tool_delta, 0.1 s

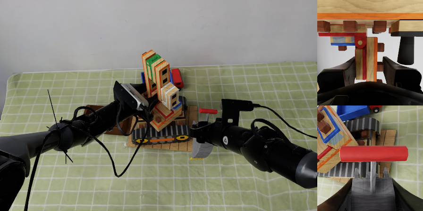R 91 580 290, -38 74 55, 92 37 13, 41. L -42 532 389, 75 19 64, -65 0 76, 42. Camera 711, -4 84 54, 100 5 0

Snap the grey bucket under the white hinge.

R518476483511514480486 L500500500500500500489
